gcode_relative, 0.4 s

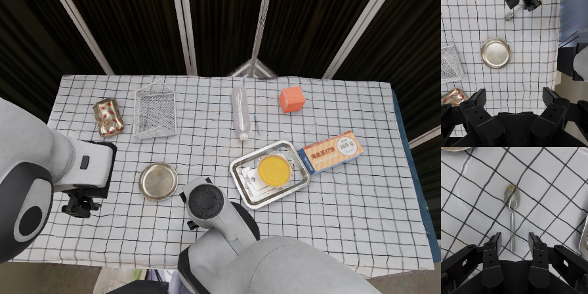R 303 14 54, 1 0 -100, 55 -83 0, 42. L 336 251 318, 3 1 -100, -100 1 -3, 85. Camera 226 -14 857, 37 1 -93, 4 -100 1

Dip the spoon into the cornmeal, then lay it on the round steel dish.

T1 G91 G1 X-0.2 Y0.2 Z0.1 A0.0 B0.0 C0.0 S42.2
